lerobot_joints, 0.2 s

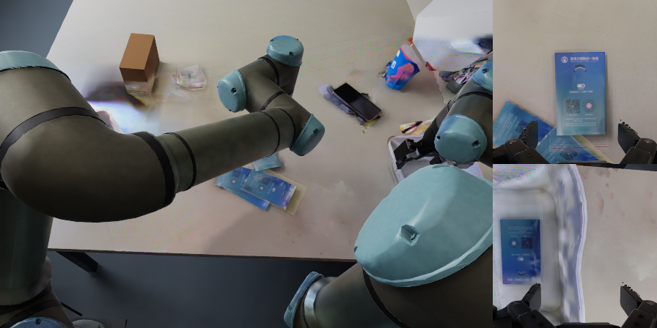R joints 54 -89 117 -118 -91 -39, 444 -467 148, 0 0 -100, -7 100 0, 87. L joints 42 -59 85 -113 -92 -243, 533 -90 85, -7 2 -100, 28 -96 -4, 87. Camera 5 -3 858, 51 -4 -86, 2 -100 6
{"right_j1.pos": 53.8, "right_j2.pos": -89.3, "right_j3.pos": 116.8, "right_j4.pos": -118.5, "right_j5.pos": -90.5, "right_j6.pos": -39.4, "right_grip.pos": 99, "left_j1.pos": 42.5, "left_j2.pos": -59.0, "left_j3.pos": 84.9, "left_j4.pos": -112.5, "left_j5.pos": -92.1, "left_j6.pos": -242.9, "left_grip.pos": 100}

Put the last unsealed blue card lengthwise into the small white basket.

{"right_j1.pos": 53.8, "right_j2.pos": -89.3, "right_j3.pos": 116.8, "right_j4.pos": -118.5, "right_j5.pos": -90.5, "right_j6.pos": -39.4, "right_grip.pos": 100, "left_j1.pos": 42.0, "left_j2.pos": -58.6, "left_j3.pos": 84.4, "left_j4.pos": -113.0, "left_j5.pos": -92.2, "left_j6.pos": -244.4, "left_grip.pos": 100}
